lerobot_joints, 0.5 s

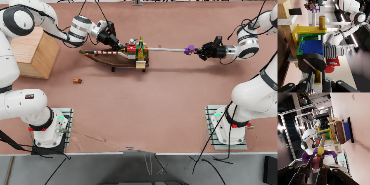R joints -15 31 -3 -137 75 81 -63, 393 -359 156, 2 100 7, -29 7 -95, 17. L joints 10 54 -33 -100 -56 95 50, 408 98 175, -61 -79 4, 4 2 100, 22. Camera -225 8 1027, 37 -1 -93, -2 -100 0
{"right_j1.pos": -14.6, "right_j2.pos": 31.4, "right_j3.pos": -2.6, "right_j4.pos": -137.0, "right_j5.pos": 75.3, "right_j6.pos": 81.4, "right_j7.pos": -63.1, "right_grip.pos": 20, "left_j1.pos": 10.0, "left_j2.pos": 53.7, "left_j3.pos": -33.0, "left_j4.pos": -100.2, "left_j5.pos": -55.7, "left_j6.pos": 94.6, "left_j7.pos": 50.1, "left_grip.pos": 24}

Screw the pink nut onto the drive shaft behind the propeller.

{"right_j1.pos": -14.7, "right_j2.pos": 29.4, "right_j3.pos": -2.6, "right_j4.pos": -137.9, "right_j5.pos": 75.1, "right_j6.pos": 81.8, "right_j7.pos": -62.0, "right_grip.pos": 0, "left_j1.pos": 10.0, "left_j2.pos": 54.1, "left_j3.pos": -33.0, "left_j4.pos": -100.0, "left_j5.pos": -55.7, "left_j6.pos": 94.4, "left_j7.pos": 50.4, "left_grip.pos": 32}
